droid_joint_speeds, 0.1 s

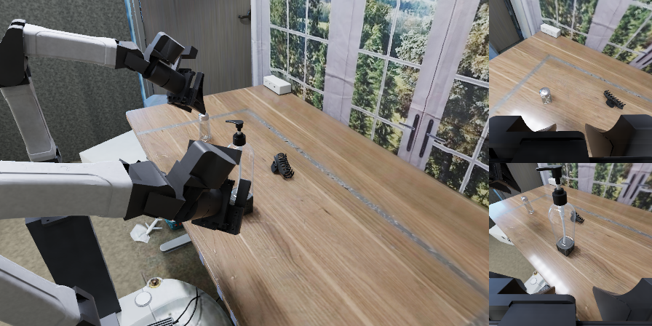R joints 1 67 45 -20 -29 -24, 308 -176 126, 64 50 -59, 62 -79 0, 74. L joints -7 90 74 -25 -15 -26, 432 228 172, 76 18 -63, 37 -91 18, 57. Camera 97 -627 603, 42 71 -56, 86 -51 0

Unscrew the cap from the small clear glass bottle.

[0.00, 0.00, 0.00, 0.00, 0.00, 0.00, 0.00, 0.24, 0.66, 0.99, -0.78, -0.05, -0.16, 0.22]
